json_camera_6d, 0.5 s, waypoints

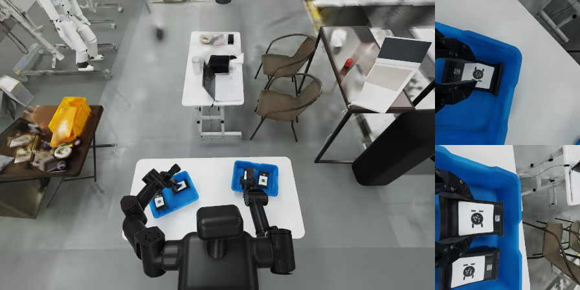R 215 237 1633, 12 -18 98, 99 13 -10, 59. L -280 274 1616, 29 29 91, 63 65 -41, 33. Camera 1574, -2 -54 -84
{"right": {"position": [0.215, 0.237, 1.633], "rotation": [0.107, -0.976, -0.192, 0.987, 0.128, -0.101], "gripper": 0.059}, "left": {"position": [-0.280, 0.274, 1.616], "rotation": [0.717, -0.697, -0.004, 0.633, 0.655, -0.413], "gripper": 0.033}}

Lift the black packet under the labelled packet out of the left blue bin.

{"right": {"position": [0.215, 0.253, 1.665], "rotation": [0.102, -0.980, -0.169, 0.988, 0.120, -0.099], "gripper": 0.096}, "left": {"position": [-0.268, 0.289, 1.641], "rotation": [0.669, -0.743, 0.026, 0.693, 0.610, -0.384], "gripper": 0.032}}
